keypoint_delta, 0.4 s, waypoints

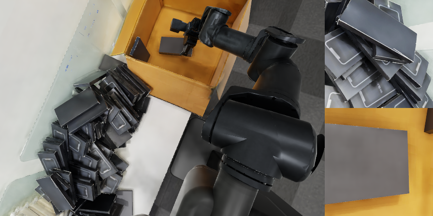R -34 813 440, -46 88 7, 18 1 98, 107. L -433 568 -390, -62 59 51, 64 1 77, 107. Camera 851, -18 98 11, 98 18 0

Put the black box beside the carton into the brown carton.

R498348489501497493481493496
